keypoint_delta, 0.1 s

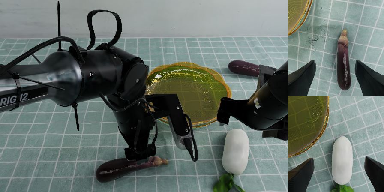R 214 421 321, 2 93 36, 95 9 -29, 86. L -12 428 285, 10 99 13, 20 11 -97, 68. Camera 521, -1 71 70, 100 1 0

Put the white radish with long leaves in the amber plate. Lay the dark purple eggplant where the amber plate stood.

R487504479515503509521493497 L475503494510494482501506490
